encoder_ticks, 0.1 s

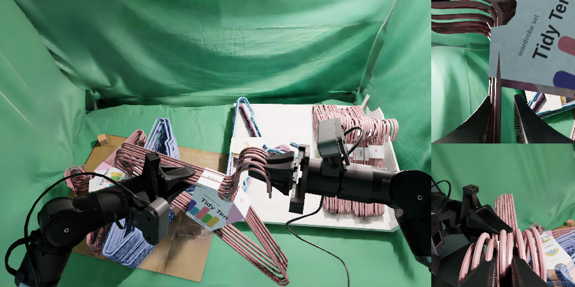R joints 19 73 -87 73 61 -42, 223 -28 490, 23 97 -11, 86 -25 -43, 10. L joints -29 63 -83 -32 55 113, 233 100 434, 49 -78 -38, -38 20 -90, 15. Camera 2 3 910, 54 8 -84, 3 -100 -8
2264,2877,1062,2882,2743,1568,10,1721,2765,1102,1685,2678,3332,15

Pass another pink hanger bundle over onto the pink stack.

2264,2879,1062,2881,2747,1568,0,1719,2762,1102,1684,2673,3332,0
